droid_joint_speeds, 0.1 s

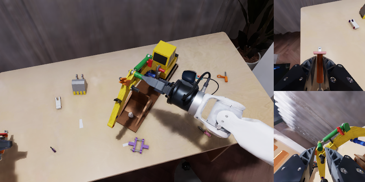R joints -87 -38 64 -120 100 6 2, 455 -57 272, 71 71 0, 42 -42 -80, 27. L joints 19 -10 13 -80 -82 25 -7, 458 486 53, 53 -5 -85, -15 -99 -4, 16. Camera 84 62 819, 52 -12 -84, -23 -97 0

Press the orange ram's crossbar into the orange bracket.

[-0.39, 0.38, 0.31, -0.06, 0.18, -0.10, 0.31, 0.68, -0.02, 0.08, 0.04, -0.58, 0.36, -0.01, 0.35, 1.00]
